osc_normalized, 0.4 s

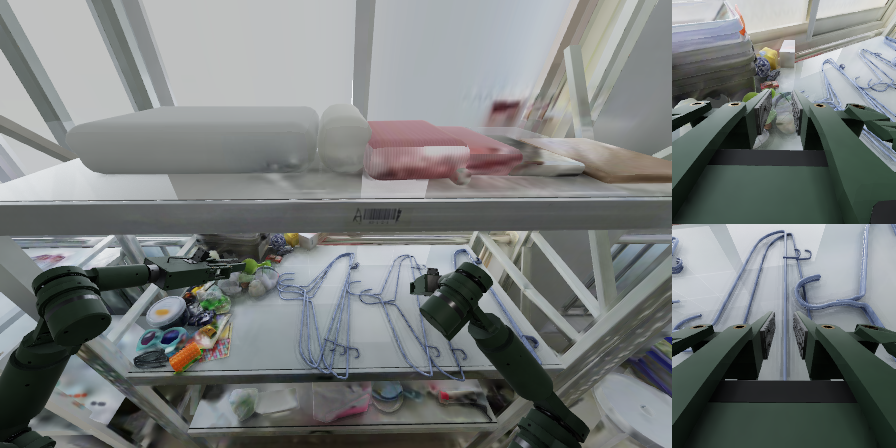R 583 -267 53, 58 -9 -81, -14 -99 0, 23. L 600 290 152, 72 -41 -57, -49 -87 0, 26. Base. Camera 107 0 622, 83 0 -55, 0 -100 0

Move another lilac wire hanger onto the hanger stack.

[0.012, 0.002, -0.046, 0.003, -0.003, 0.002, 0.43, 0.000, 0.000, 0.000, 0.000, 0.000, 0.000, 0.38, 0.000, 0.000, 0.000]
